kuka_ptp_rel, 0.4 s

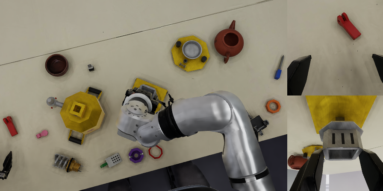R joints -109 -16 107 -5 -5 49 74, 299 -8 85, 42 -28 -86, 57 82 1, 44. L joints -1 58 26 36 -18 6 -61, 245 405 46, 75 -20 -63, -33 -94 -11, 80. Camera 139 34 833, 21 -5 -98, -22 -97 0

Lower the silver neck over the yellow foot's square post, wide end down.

R: PTP_REL {A1 1.22, A2 0.59, A3 0.61, A4 0.85, A5 -0.23, A6 0.05, A7 -0.97}
R: GRIP(0.0)
